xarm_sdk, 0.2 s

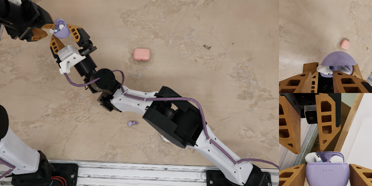R 386 243 209, 70 56 44, 42 -82 38, 49. L 379 280 232, 23 -42 -88, 48 -74 48, 21. Camera 18 16 802, 31 0 -95, 4 -100 1
right.set_servo_cartesian([385.7, 243.4, 209.3, 40.9, -54.1, 171.8])
right.set_gripper_position(450)
left.set_servo_cartesian([379.3, 279.8, 232.2, 151.5, 1.5, 32.0])
left.set_gripper_position(195)

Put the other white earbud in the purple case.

right.set_servo_cartesian([385.5, 243.5, 209.3, 40.9, -54.1, 171.9])
right.set_gripper_position(384)
left.set_servo_cartesian([381.2, 277.2, 231.9, 149.9, 1.9, 30.8])
left.set_gripper_position(199)
